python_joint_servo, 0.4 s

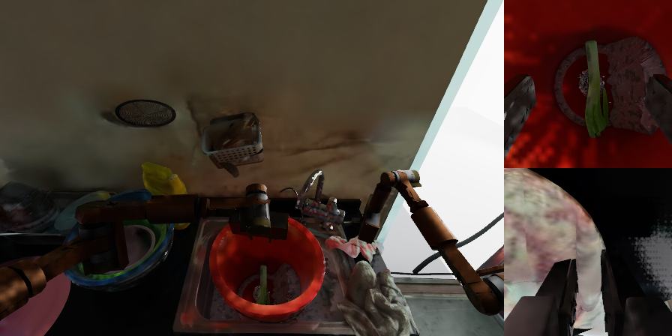R joints 144 -73 -91 -52 23 99 -56, 695 -413 22, 3 0 -100, 88 -48 3, 9. L joints 12 97 -17 -72 -49 86 -79, 597 -25 144, 32 -6 -95, -16 -99 1, 49. Base. Camera 112 2 757, 81 0 -58, 0 -100 0
right.servo_j([2.517, -1.272, -1.587, -0.904, 0.407, 1.725, -0.972])
right.gripper.move(0.009)
left.servo_j([0.214, 1.689, -0.293, -1.257, -0.855, 1.499, -1.384])
left.gripper.move(0.049)
base.move(0.000, 0.000, 0.000)

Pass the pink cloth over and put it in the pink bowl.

right.servo_j([2.511, -1.271, -1.587, -0.942, 0.413, 1.774, -0.958])
right.gripper.move(0.000)
left.gripper.move(0.050)
